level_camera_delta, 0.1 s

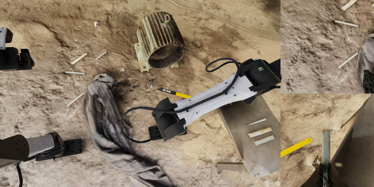R 426 476 253, 45 84 31, 71 -12 -69, 8. L -391 458 310, -9 89 45, 99 1 17, 94. Camera 778, 9 90 42, 100 -10 0

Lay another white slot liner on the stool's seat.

R535499479503516492492 L500500500
